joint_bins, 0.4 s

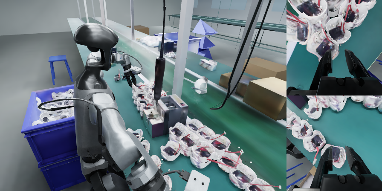R joints -3 -97 58 35 90 -27 69, 169 -374 77, 44 49 -76, 61 -78 -15, 31. L joints -83 100 -89 22 -42 9 -71, 259 331 116, 20 -33 -92, -85 -53 1, 31. Camera -50 -572 583, 34 80 -50, 92 -39 0

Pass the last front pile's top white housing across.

118 123 125 113 115 136 124 102 137 125 124 134 120 110 134 101
